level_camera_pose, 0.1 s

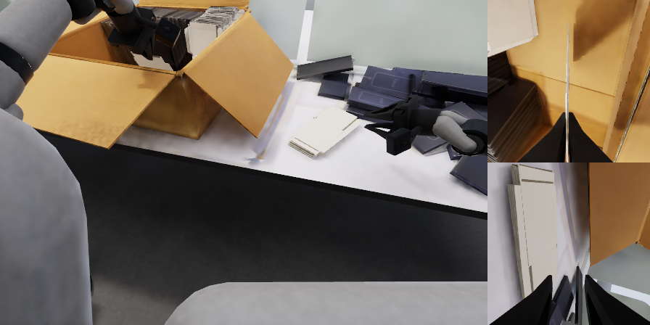R 304 357 485, -67 40 62, -30 -92 27, 28. L -240 242 609, 5 89 45, -30 44 -85, 2. Base. Camera 471, -1 72 70, 100 1 0
R576589371433540562470408527028 L440560402505589545470544415002 B500500500

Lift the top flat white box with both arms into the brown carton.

R576589371433540562470408527029 L440561402504590544469543415000
